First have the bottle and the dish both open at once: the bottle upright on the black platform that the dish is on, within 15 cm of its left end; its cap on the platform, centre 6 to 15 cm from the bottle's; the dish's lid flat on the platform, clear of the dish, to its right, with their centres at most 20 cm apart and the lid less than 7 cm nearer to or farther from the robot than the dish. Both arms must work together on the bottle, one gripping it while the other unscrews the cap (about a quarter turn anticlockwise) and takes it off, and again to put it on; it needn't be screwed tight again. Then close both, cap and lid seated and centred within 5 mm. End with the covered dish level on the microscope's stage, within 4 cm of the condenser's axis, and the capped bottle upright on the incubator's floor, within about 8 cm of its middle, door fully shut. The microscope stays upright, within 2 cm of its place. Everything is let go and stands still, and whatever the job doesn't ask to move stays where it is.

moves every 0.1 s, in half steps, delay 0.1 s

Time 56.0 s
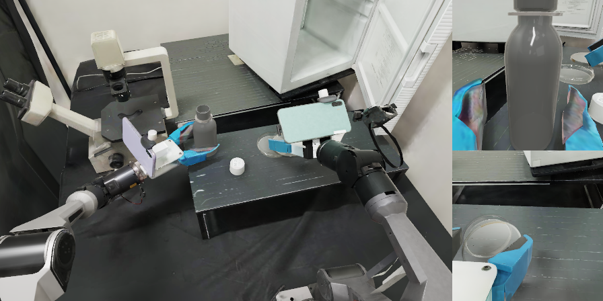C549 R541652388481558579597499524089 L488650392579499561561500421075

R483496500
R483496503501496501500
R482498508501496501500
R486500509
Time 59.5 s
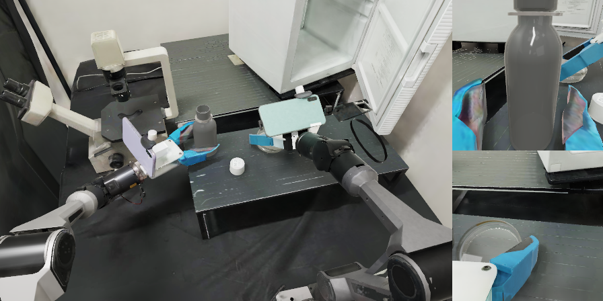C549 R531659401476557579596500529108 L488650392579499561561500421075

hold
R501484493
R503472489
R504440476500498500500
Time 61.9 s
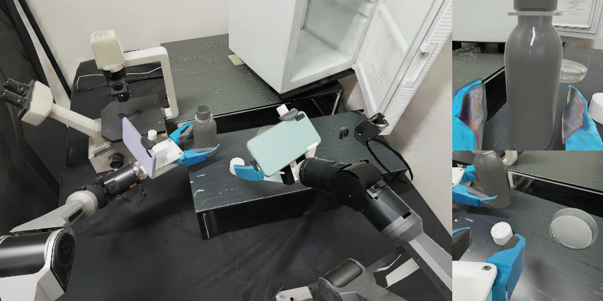C549 R512648364450558564579500561062 L488650392579499561561500421075

R496504502
hold
R502500504
R504500504
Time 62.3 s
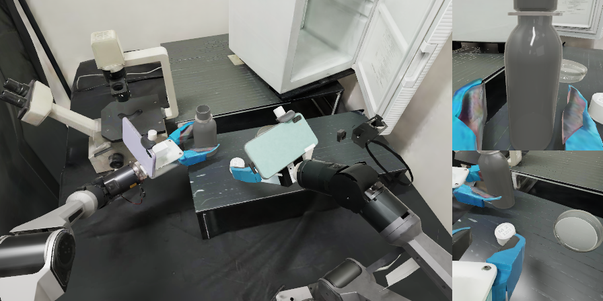C549 R511648364449557564579500562062 L488650392579499561561500421075

R504500504
R504500504
R503500503
R503500503
R503500503
R504500504
R504500504
R506500503
R504500501
hold
R503502503
R500510511
R495518520
R487536534
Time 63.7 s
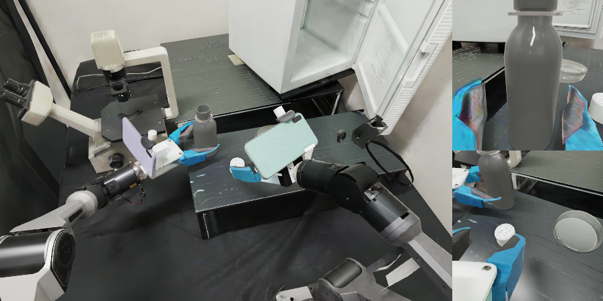C549 R511649364449557565579500562062 L488650392579499561561500421075

R477552547500504500500
R480548544
R484542534
R486540526
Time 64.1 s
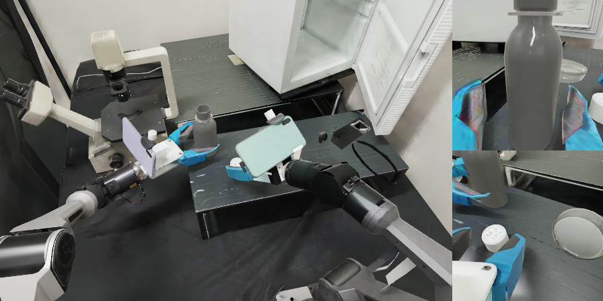C549 R508657371451558565580500561062 L488650392579499561561500421075

R490524516501502501492 L500500500500500500492
R495512509501502501492 L500500500500500500492
R499508501500500500485 L500500500500500500485
R501506501501500499485 L500500500500500500485
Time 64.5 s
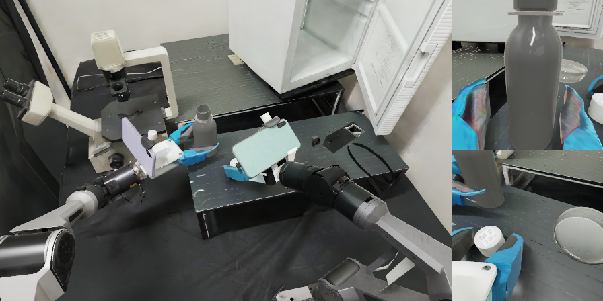C549 R506660373450557566580501560052 L488650392579499561561500421065

R503508500500500497485 L500502500500500500485
R501508499500500497485 L499502501500498500485
R503508500499500499485 L497502503500498500485
R503508500499500499492 L497502503500498500492
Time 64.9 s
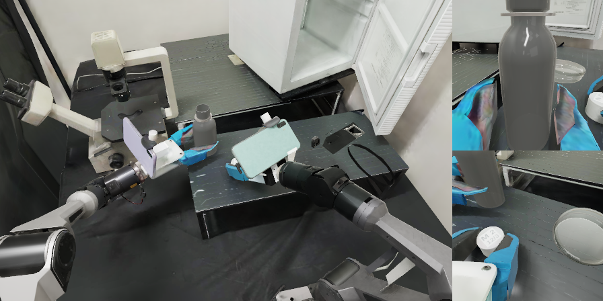C549 R506660374450556566580500560039 L489649391580499560560500420053

R503508500499500499492 L497502503500498500492
R503494500499500499492 L497502503500498500492
R503478500 L497502503
R503450500 L497502503
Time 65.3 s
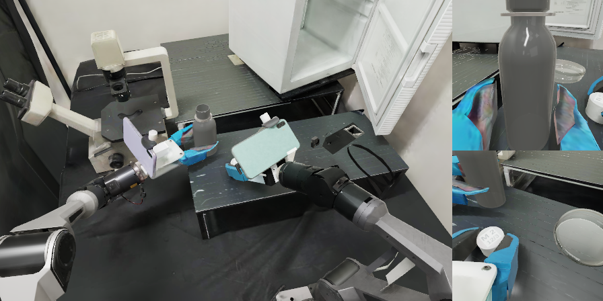C549 R506660373450556566580500561039 L489649391580499560560500420053

R501426501499498499490 L496502502
R503422503 L496502502
R506420503
R504422501499498499490 L497502503
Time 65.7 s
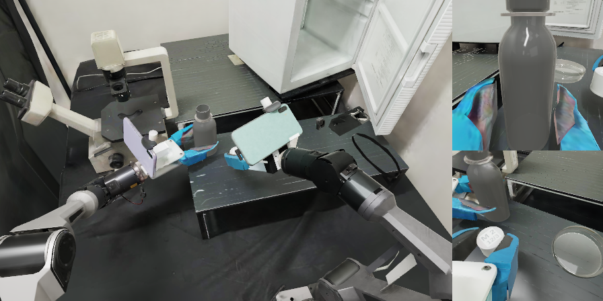C549 R505648374449556565579500562039 L489649391580499560560500420053

R506420500497496497490 L497502503
R506416500 L496502502
R501416499499494499490
R501416499 L497502503
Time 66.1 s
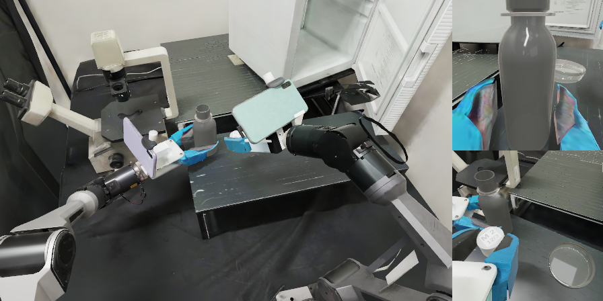C549 R505634374448556564577500563039 L489649391580499560560500420053

R497418503497492497490 L497502503
R496424504497490497490
R496436507497490497490
R497454503499492499490 L496502502
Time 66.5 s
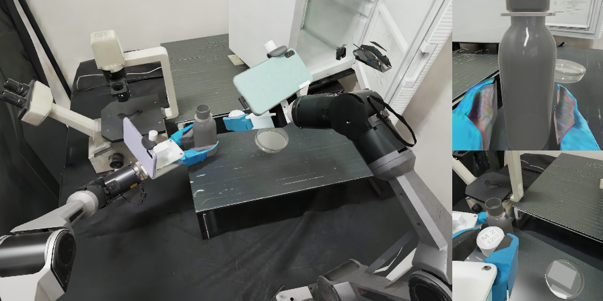C549 R504619376445556562575499566039 L489649391580499560560500420053

R487480507499490499490
R482498510499486499490
R479508513499486499490
R480508512499488499490
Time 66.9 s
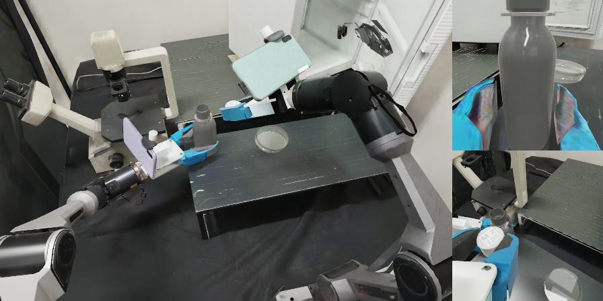C549 R502616378442557558571499571039 L489649392580499561561500420053

R483502509499490499490
R486500509500490500490
R487500507500490500490
R490500504500492500490
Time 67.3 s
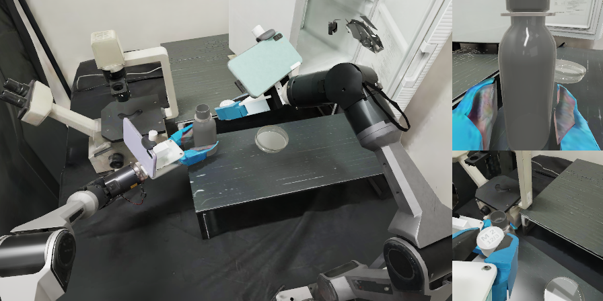C549 R499617380439557555566499575039 L489649392579499561561500421053

R490500502
R493498499
R496498499
R496496499
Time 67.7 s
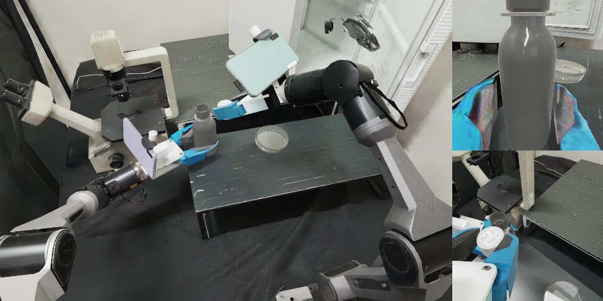C549 R497618381438558553565499576039 L489649392579499561561500421053

R499494499
R499494499
R500494500
R500494500
R500494500
R500496500
R500496500
R500496500
R500496500
R500496500
R500496500
hold
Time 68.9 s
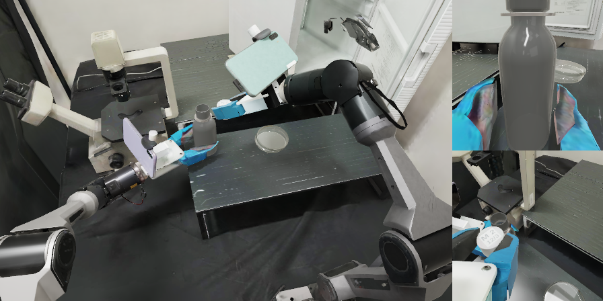C549 R497617381438557553564499576039 L489649392579499561561500421053

hold
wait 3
R487502505500498503490
R475502512502498504490
R451504525506500508490
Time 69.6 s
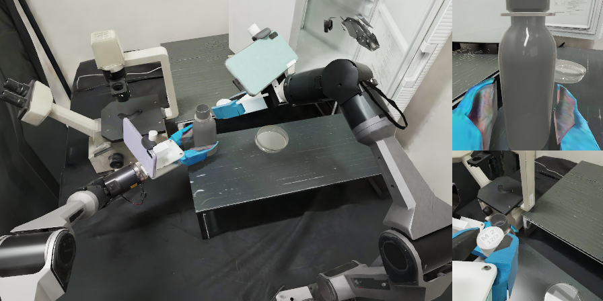C549 R496617381437557553564499577039 L489649392579499561561500421053

R437502534510500512490
R439504538510502512490
R464506529506504508490
R475514523503504506490
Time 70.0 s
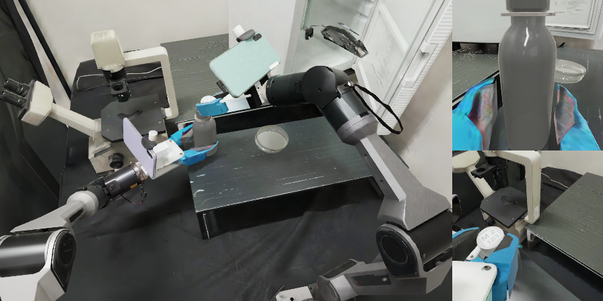C549 R486618385433551554563500578039 L489649392579499561561500421053

R482520519504502504490
R486520517
R489522514
R492522509
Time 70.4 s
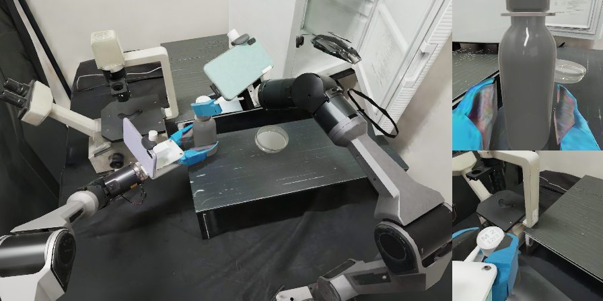C549 R484620388433549556564500577039 L489649392579499561561500421053

R493520504
R493520504497500497490
R492520506496500496490
R492516503
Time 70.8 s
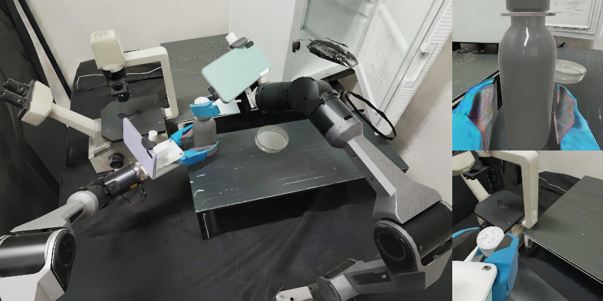C549 R482622389433549556564500577039 L489649392579499561561500421053

R493514504494500494490
R493518504493500493490
R496520502491500492490 L504500498
R497518500493500490490 L506500497
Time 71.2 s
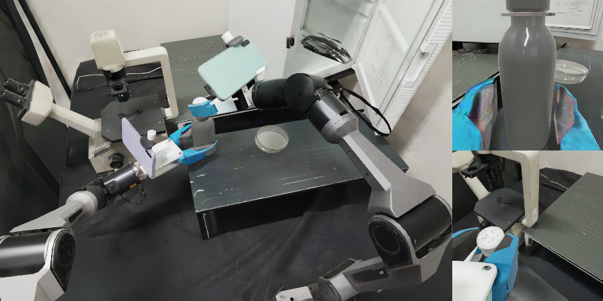C549 R482623390434551555564500577039 L488649392579499562562499421053

R499516499493500490490 L506500497
R501514499494500492490 L506500497
R501508499496502496490 L506500497
L506500497
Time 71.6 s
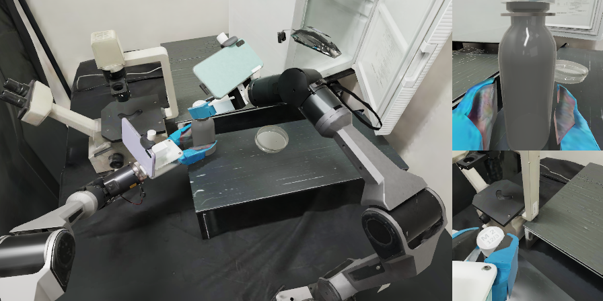C549 R481625390437556553564500577039 L488649392579499562562499421053

L506500497
L504500498
L504500498
L504500498
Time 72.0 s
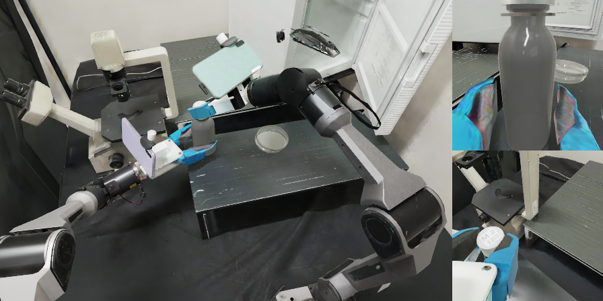C549 R482626390437557553564500577039 L488649392579499562562500421053

L504500498
L504500498
L504500498
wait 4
R499502499500494500490
R499504499500490500490
